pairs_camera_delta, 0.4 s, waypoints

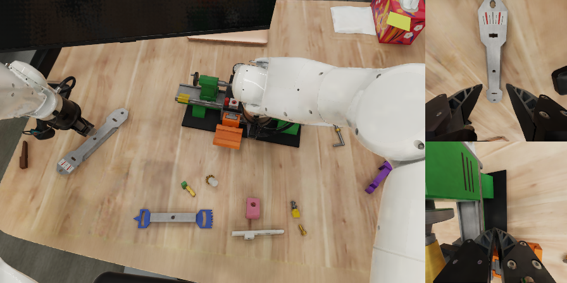R 119 -60 832, 11 20 97, -25 95 -17, 0. L -358 -44 844, 16 26 95, -80 -53 28, 48. Camera 802, 0 -47 -88

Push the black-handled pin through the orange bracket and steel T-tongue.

R: position x=-10 y=+0 z=+2 rotation rx=-0.2 ry=-0.1 rz=+0.0 | L: position x=+0 y=+0 z=+0 rotation rx=+0.0 ry=+0.0 rz=-0.1 grip=-1
